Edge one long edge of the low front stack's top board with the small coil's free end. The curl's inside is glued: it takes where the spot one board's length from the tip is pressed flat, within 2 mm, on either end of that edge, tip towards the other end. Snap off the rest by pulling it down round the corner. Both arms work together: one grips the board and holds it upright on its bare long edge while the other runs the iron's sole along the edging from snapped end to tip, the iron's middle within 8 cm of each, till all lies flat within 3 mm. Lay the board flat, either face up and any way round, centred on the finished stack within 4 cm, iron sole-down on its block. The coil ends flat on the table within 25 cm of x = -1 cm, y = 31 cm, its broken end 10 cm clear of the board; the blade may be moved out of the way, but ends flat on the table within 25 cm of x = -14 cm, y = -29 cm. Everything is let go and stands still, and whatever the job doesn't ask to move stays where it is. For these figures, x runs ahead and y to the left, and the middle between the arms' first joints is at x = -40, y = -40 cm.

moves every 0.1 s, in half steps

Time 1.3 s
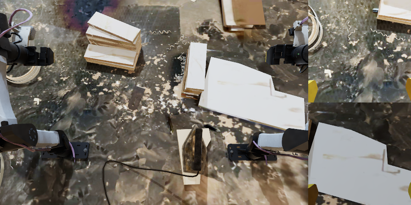C567 R616667366502587550600500498094 L393670368500589545600500499095

L526514509498514504500
L550528516496528508500
L548530515496528508500
L551534520497532510500
L554534528499536513500
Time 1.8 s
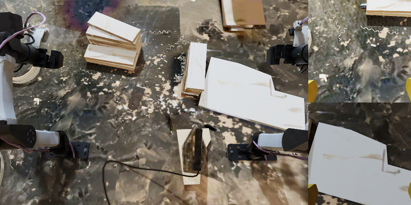C567 R616667366502587550600500498094 L402675369504591542599503484095

L545530525500530510500
L551534527500534510500
L555536529501536512500
L547528525501530512500
L554532528500534510500
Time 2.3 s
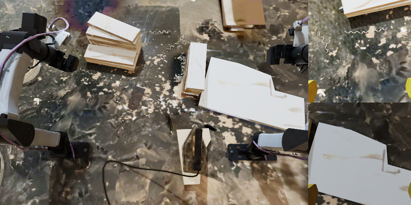C567 R616667366502587550600500498094 L413681372508592538593507463095

L557534528499536513500
L543530523500530510500
L553536523498534511500
L557538525498536511500
L548532522500532510500
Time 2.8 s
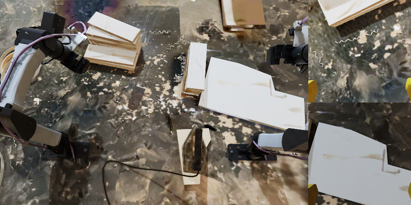C567 R616667366502587550600500498094 L424687376510594534582512444095

L558536523500536510500
L559536524500538510500
L549530521499532508500
L558534523499536508500
L561530528500538510500
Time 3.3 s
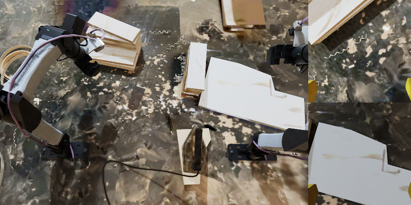C567 R616667366502587550600500498094 L432694379511595528569513429095

L553516526503532508500
L561520528503536508500
L561524528501538509500
L552518525502532506500
L560526526500536507500
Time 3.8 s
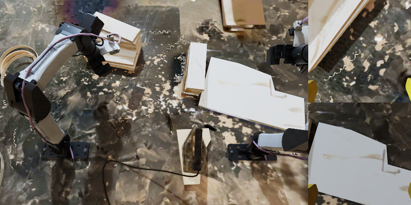C567 R616667366502587550600500498094 L445701383511597523549515414095

L562528525501540509500
L552520522502534506500
L560526519499538508500
L562530522497540510500
L551522520499534508500
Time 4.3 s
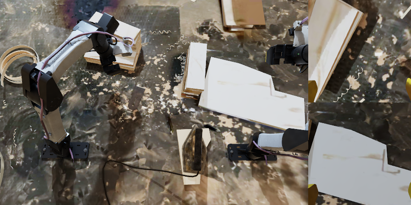C567 R616667366502587550600500498094 L456706388511597520528516405095

L555534512495538511500
L556536509494540512500
L547526511495534511500
L549532507494534512500
L543532502492534513500
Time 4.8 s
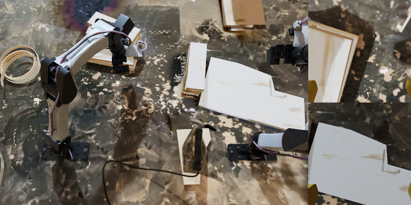C567 R616667366502587550600500498094 L467712392510598516507516401095

L543528506494534512500
L529524499493526510500
L520522493493522510500
L515518494493518510500
L519518496494518509500
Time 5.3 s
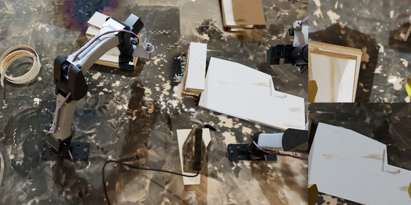C567 R616667366502587550600500498094 L474715395509599514493515401095

L520522493491518509500
L515522490491516509500
L511520492491514509500
L510518490493514507500
L511518492493514507500
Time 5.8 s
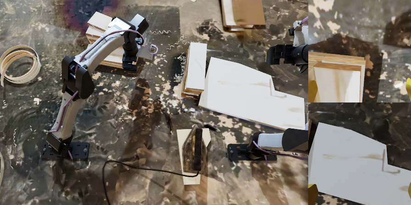C567 R616667366502587550600500498094 L477717396508599513485514402095

L507518490493512507500
L505516489493508507500
L499514488492506506500
L499510488493504505500
L499510488493504505500
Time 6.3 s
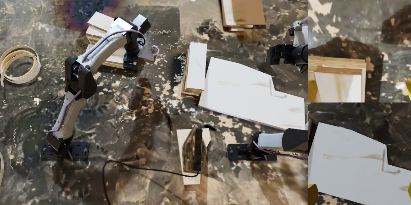C567 R616667366502587550600500498094 L478718396507599512482513402095

L499510488493504505500
L499510488493504505500
L499512488495502503500
L499512488493502505500
L499514488493502505500
L499512488495502503500
L499512488495502503500
L499512488495502503500
L500512490495502503500
L500512490495502503500
L500526490493502505500
L502542489492502506500
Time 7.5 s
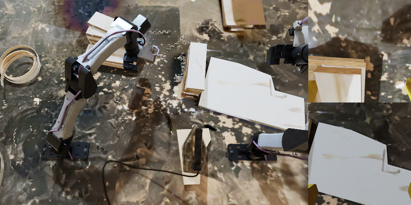C567 R616667366502587550600500498094 L478718396507599512482513402095

L502554489490502507500
L502558489490502507500
L503554490492502506500
L503542490493502505500
L504536492493502505500
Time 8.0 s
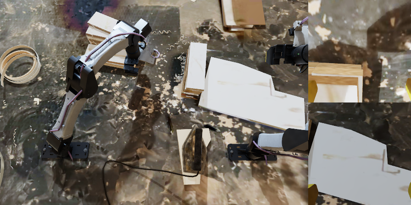C567 R616667366502587550600500498094 L478724396505599509481510402095

L504536492493502505500
L501540492493502505500
L501540492493502505500
L501538492493502505500
L501532492493502505500
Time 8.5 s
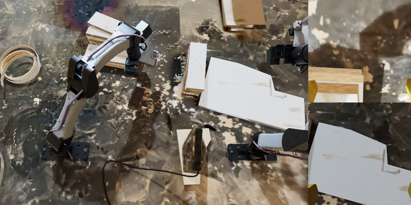C567 R616667366502587550600500498094 L478727396505600509481509402095

L502528489493502505500
L499526488493502505500
L499522488493502505500
L499522488493502505500
L499522488493502505500
L499522488493502505500
L499522488493502505500
L499522488493502505500
L499522488493502505500
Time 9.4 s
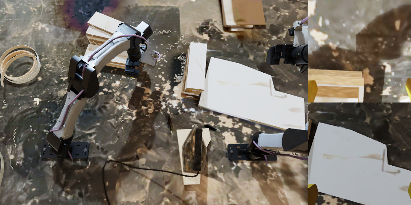C567 R616667366502587550600500498094 L479728396504600508481509402095

L499518488495502503500
L499512491
L498504494
hold
hold
L484498502
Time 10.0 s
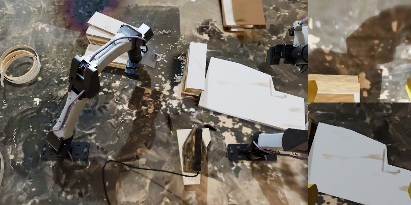C567 R616667366502587550600500498094 L478731395503600506480506402095

L471500504
L459494507
L456476517
L453458526510498493500
L447452525510496493500
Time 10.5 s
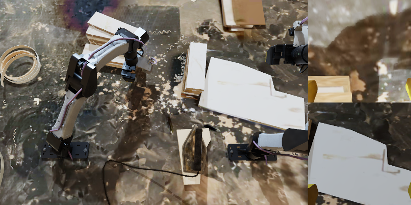C567 R616667366502587550600500498094 L472736394501600503479503402095

L447456525508496494500
L446460524508498497500
L456448514508498497500
L465434503508498497500
L479402491508498494500
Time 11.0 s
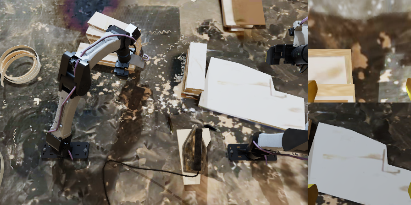C567 R616667366502587550600500498094 L465733396502600504480504402095

L489378478508500494500
L465390488507500490500
L439410504508500484500
L424434514507502483500
L411458524506502481500
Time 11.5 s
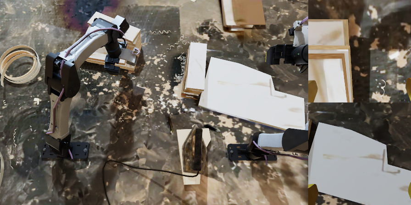C567 R616667366502587550600500498094 L458721395505600506481507402095

L419468531507504478500
L428472529509508474500
L430466533510508473500
L430462533513510474500
L431460534515510472500
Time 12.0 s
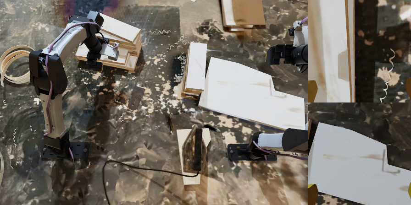C567 R616667366502587550600500498094 L437722401515599506483508402095

L432462531515510472500
L430464530513510474500
L430464530513510474500
L430464530513510474500
L432466531513510474500
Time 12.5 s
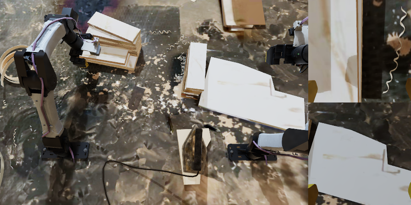C567 R616667366502587550600500498094 L420721408527596510483515403095

L431470534511510475500
L439482536507510475500
L450490530504510478500
L464492525502510479500
L476488517502510482500
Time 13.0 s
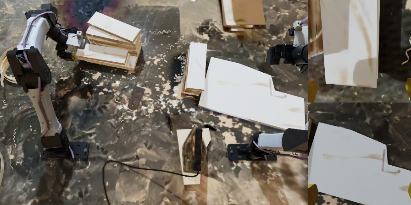C567 R616667366502587550600500498094 L407720416536592514482522404095

L493484517500508486500
L506484515499504488500
L512486514497502490500
L513488508497502490500
L511488509496500491500
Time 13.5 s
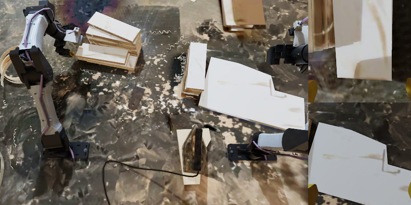C567 R616667366502587550600500498094 L405720421539591515481523405095

L513490508496500491500
L513490508497500492500
L515490504497500492500
L516488498497500492500
L514488495497500492500
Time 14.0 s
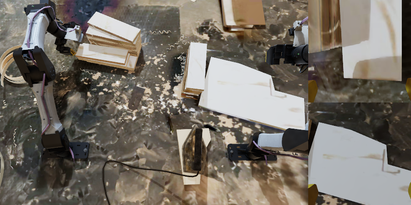C567 R616667366502587550600500498094 L405721424539591514480523405095

L513488494497500492500
L511488495497500492500
L509488496499500491500
L509488496499500491500
L511488495499500491500
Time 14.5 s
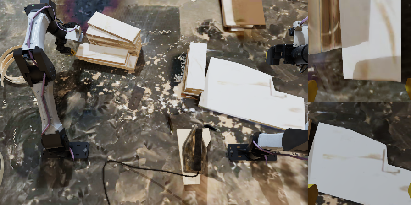C567 R616667366502587550600500498094 L406721424539591514480523405095

L509488496497500492500
L509488496497500492500
L509488496497500492500
L509490491497500492500
L509490491498500494500
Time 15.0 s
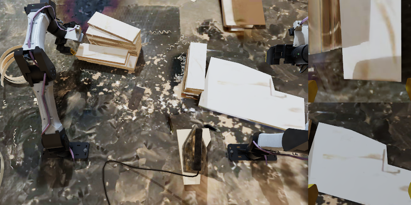C567 R616667366502587550600500498094 L406720424539591513480523405095

L510490493500500493500
L510490493500500493500
L509486496500500493500
L509480499503500493500
L507478500503500493500
L509478499503500493500
L509488499500500493500
L512500499498500494500
L513510498495500493500
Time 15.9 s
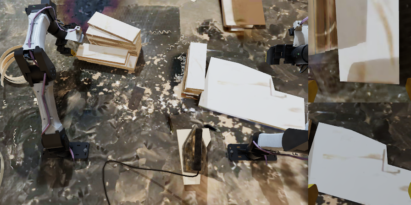C567 R616667366502587550600500498094 L406722423539591512480521404095

L515520497493500493500
L513516498493500493500
L512516496494498495500
L510510497494498495500
L510506497494498495500
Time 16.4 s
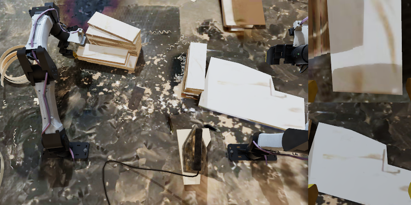C567 R616667366502587550600500498094 L407727423540591508480518404095

L510504497495498493500
L509506496494498495500
L510504493494498495500
L510508493494498495500
L510510493492498496500
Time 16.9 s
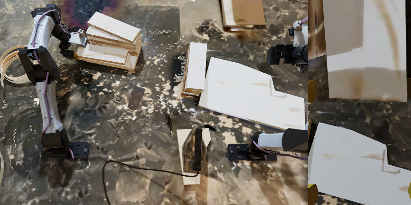C567 R616667366502587550600500498094 L407729423540591507479516403095

L510506493494498495500
L510502493494498495500
L508496494497496495500
L507494495497496495500
L507494495497496495500
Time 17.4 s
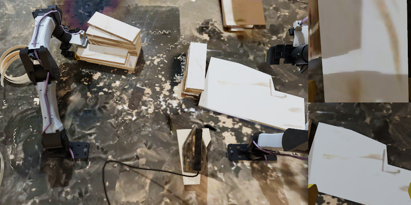C567 R616667366502587550600500498094 L407731423540591505480515403095

L507492495
L507492495
L507492495
L507492495
L507492495
L507492495
L507492495
L507492495
L507492495
L507492495
L508496494
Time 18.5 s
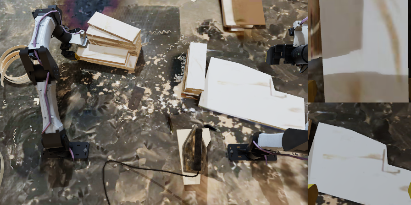C567 R616667366502587550600500498094 L408731423541591505481514403095

L506500491495500496500
L505502489
L503502490
L503504493
L501502494
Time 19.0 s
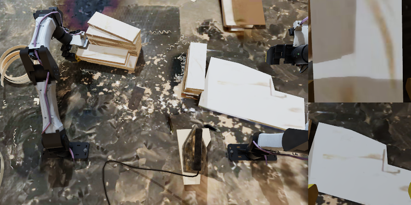C567 R616667366502587550600500498094 L408732421542591502481511402095

L501494502
L501492504
L501492504
L501492504
L501492504
L501492504
L501492504
L501492504
L501492504
L501492504
L501492504
L501492504503500500460
L501492504503500500460
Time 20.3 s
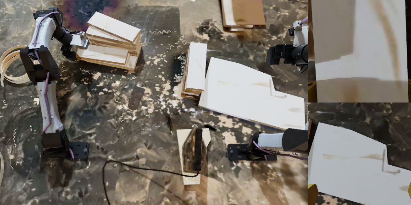C567 R616667366502587550600500498094 L408733421542591502481511402080

L501492502503500500460
L500492503503500500460
L500492503503500500460
L500492503
L500492503
L500492503
L500492503
L500492503
L500492503
L500492503
L500492503
L500492503
L500492503
L500492503
L500492503
L500492503
L498486494
L498480487
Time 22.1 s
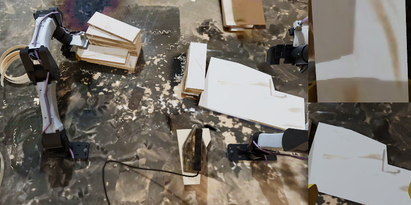C567 R616667366502587550600500498094 L408733421542591502481511402080

L495476476
L492468469
L489462464
L489454464
L491444467507500500490
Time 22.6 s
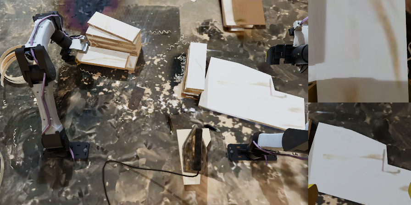C567 R616667366502587550600500498094 L409732413541591498481507402080

L491434470509500499490
L498428470512500499490
L507426468513498498490
L528438468512496499490
L547448474509494499490
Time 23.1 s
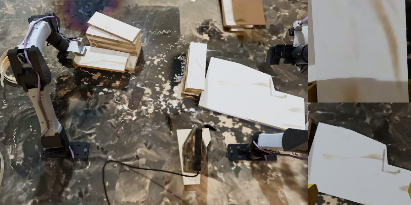C567 R616667366502587550600500498094 L410726405541591498482506402080

L562460480509492499490
L573466482508492497490
L570468482508488497490
L567464487509486499490
L565464488510486497490
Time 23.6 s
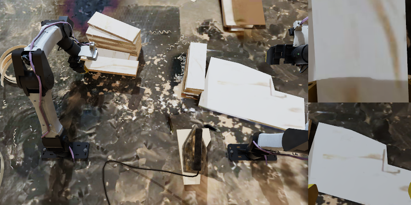C567 R616667366502587550600500498094 L424726398540592497485503401080

L567466487510486497490
L564472484509486496490
L564474484509486496490
L562478483510486497490
L562480483512486496490
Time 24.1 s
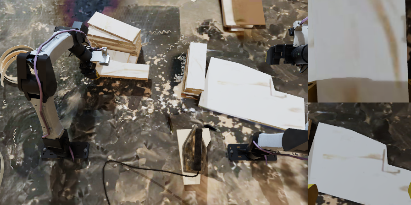C567 R616667366502587550600500498094 L436727390539592496490500400080

L562482483512486496490
L563482485514486495490
L562484488513486494490
L563484489514486492490
L565484491514486492490
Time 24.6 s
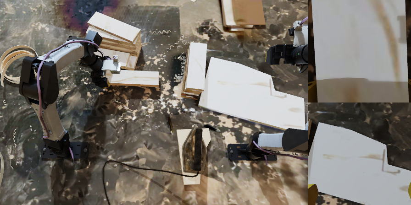C567 R616667366502587550600500498094 L448731381537593495496497400080

L565484491514486492490
L567484491514486492490
L567484491516486491490
L548478505517490490490
L544480510517490490490
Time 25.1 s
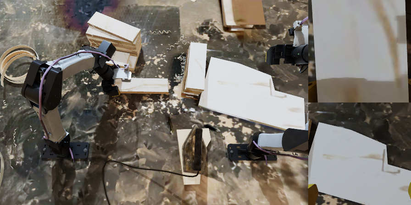C567 R616667366502587550600500498094 L458735372536593495500494400080

L542480517517490490490
L537480518517492490490
L533484518517494490490
L522490521517496490490
L515490524516496491490
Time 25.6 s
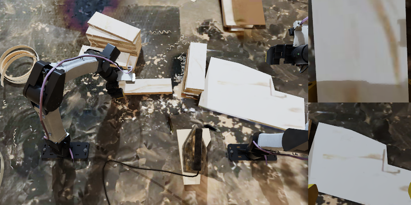C567 R616667366502587550600500498094 L462737372538593498503496400080

L511492522514498492490
L508494521514498495490
L508498521514498495490
L507502520512498496490
L506504518510498497490
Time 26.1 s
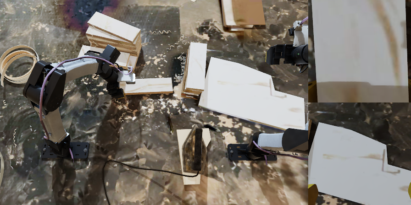C567 R616667366502587550600500498094 L463739372539592500504498400080

L504508517510498497490
L504506517509498499490
L503504515509498499490
L503502515507498500490
L502502513507498500490
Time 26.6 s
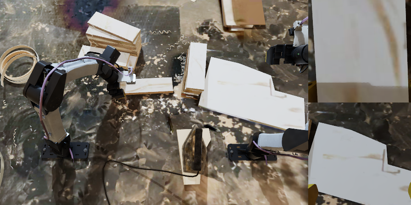C567 R616667366502587550600500498094 L463739373540592501504500400080

L502502513507498500490
L502502513507498500490
L502500513507498500490
L502500513
L502500513
L502500513
L502500513
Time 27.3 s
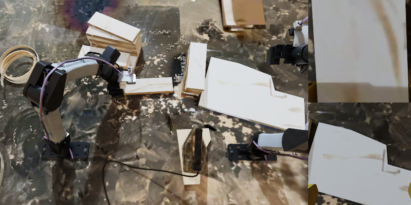C567 R616667366502587550600500498094 L463740373540592502504500400080

L501500512
L501500512
L501500509
L500498507
L499498506
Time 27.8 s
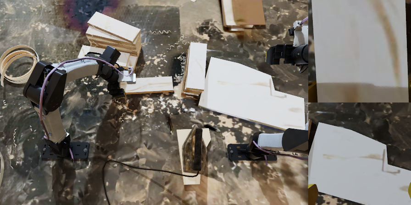C567 R616667366502587550600500498094 L464740374540592504505502400080

L499498506
L499498506
L499498506
L499498506
L499498506
L501498504
L501498504
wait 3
R470504502501484502500 L500498503500500500516
R439510507502470503500 L500498503500500500516
R440510506502470503500 L500498503500500500514
R429510507505464507500 L501476502
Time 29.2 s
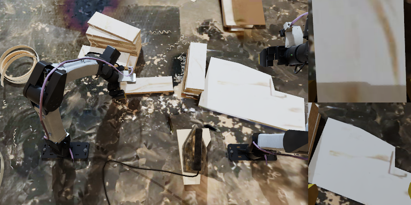C567 R609669367495587548600501508094 L464740374540592504505502400094

R424506507507460507500 L501456502
R433504506509466506500 L501454502
R426506506507462507500 L494430502
R423508508509460506500 L487412499500496500500
R430506508507464507500 L489414498
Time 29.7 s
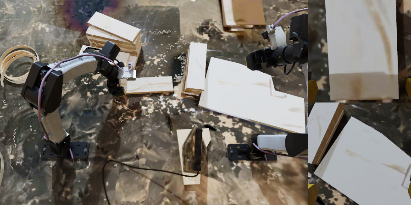C567 R596671368482586547595503531094 L464732375540592504505502400094

R429510507509462509500 L463424507500484500500
R428510509509462509500 L435442509495474503500
R430512508507464507500 L428458509493470505500
R423514508509460509500 L423462516495466506500
R419520511509460509500 L422464518496464505500
